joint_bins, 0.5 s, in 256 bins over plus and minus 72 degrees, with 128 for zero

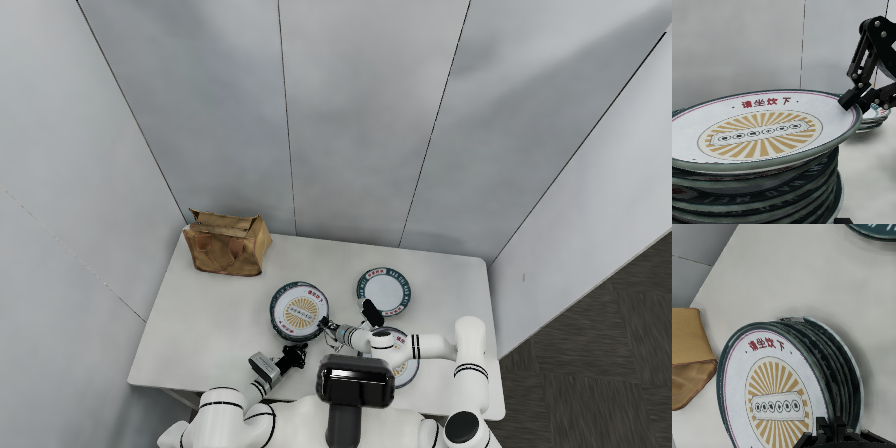R joints 61 99 -155 -99 -154 -50 325, 334 85 125, 38 52 -76, -46 -61 -64, 8. L joints 13 -108 134 55 -1 42 -14, 291 137 36, 76 -55 -35, -59 -81 0, 0. Camera -94 24 1387, 54 3 -84, 8 -100 2

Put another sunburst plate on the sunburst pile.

123 129 130 126 125 127 125 79 128 128 128 128 128 128 128 0
